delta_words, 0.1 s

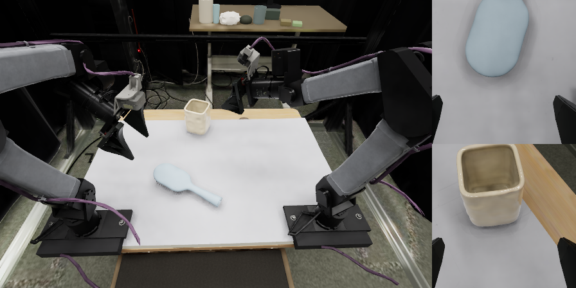R 54 399 600, -84 29 46, 48 -1 88, 87. L -198 414 406, 73 65 -18, -19 -5 -98, 87. Camera 572, 1 71 70, 100 -2 0

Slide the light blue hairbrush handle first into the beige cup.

R left 20 down 6 near 5 ccw 5 tipleft 3 L right 18 down 2 near 6 tipaway 1 cw 7 tipright 5
